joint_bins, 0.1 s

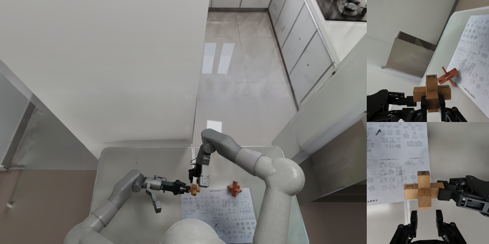R joints 105 17 -127 -75 35 -52 65, 353 -36 222, -44 22 -87, 4 97 22, 27. L joints -34 46 63 -86 12 -60 -20, 314 4 200, -14 -98 -13, -45 18 -87, 17. Camera 79 29 1342, 48 -1 -88, -2 -100 0

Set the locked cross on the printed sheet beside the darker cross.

133 136 130 118 119 134 120 97 127 126 130 127 127 132 125 10
